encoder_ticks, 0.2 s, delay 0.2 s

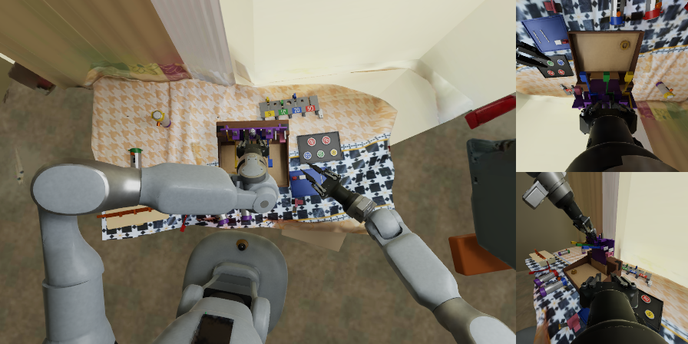R joints 16 27 -98 91 72 26 -22, 506 -175 139, 49 80 -34, 85 -53 -1, 27. L joints -35 -76 90 -98 24 19 70, 564 14 202, 60 13 -79, -21 98 0, 22. Camera 364 -40 1082, 10 2 -99, 18 -98 0
2225,2350,931,3081,2871,2349,1797,27,1646,1180,3069,930,2318,2266,2850,22

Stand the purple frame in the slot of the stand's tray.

2225,2350,931,3081,2871,2349,1797,28,1672,1172,3085,941,2332,2281,2834,0
